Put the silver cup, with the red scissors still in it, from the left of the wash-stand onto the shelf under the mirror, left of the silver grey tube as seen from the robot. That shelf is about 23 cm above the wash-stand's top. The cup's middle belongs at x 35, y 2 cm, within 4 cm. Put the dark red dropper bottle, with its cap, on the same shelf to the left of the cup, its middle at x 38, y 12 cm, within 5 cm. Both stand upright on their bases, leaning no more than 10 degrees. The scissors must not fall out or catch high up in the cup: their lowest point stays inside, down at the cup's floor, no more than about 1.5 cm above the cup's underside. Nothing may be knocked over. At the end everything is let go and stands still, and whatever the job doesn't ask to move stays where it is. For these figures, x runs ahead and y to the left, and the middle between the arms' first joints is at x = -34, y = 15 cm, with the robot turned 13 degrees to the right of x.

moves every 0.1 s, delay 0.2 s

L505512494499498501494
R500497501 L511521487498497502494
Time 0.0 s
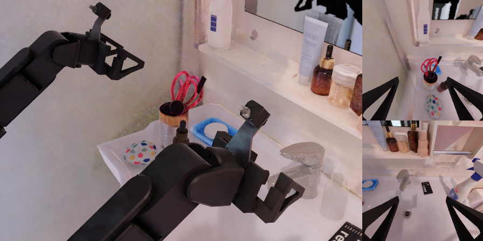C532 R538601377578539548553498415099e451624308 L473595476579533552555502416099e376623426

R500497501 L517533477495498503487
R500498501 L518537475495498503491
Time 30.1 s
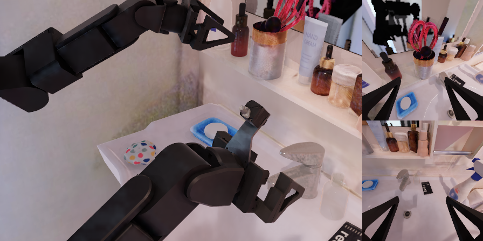C532 R538601377578539548553498415099e451624308 L526575462595528515516500401091e412598466

hold
hold
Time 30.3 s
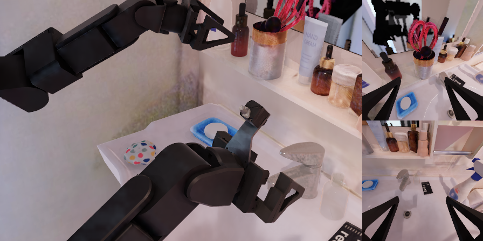C532 R538601377578539548553498415099e451624308 L526575462595528515516500401091e412598466

hold
hold
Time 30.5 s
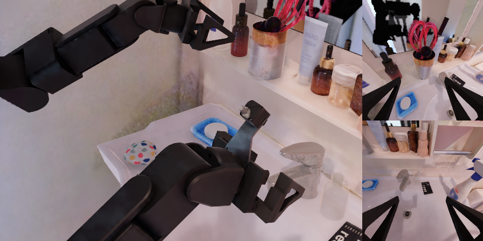C532 R538601377578539548553498415099e451624308 L526575462595528515516500401091e412598466

done
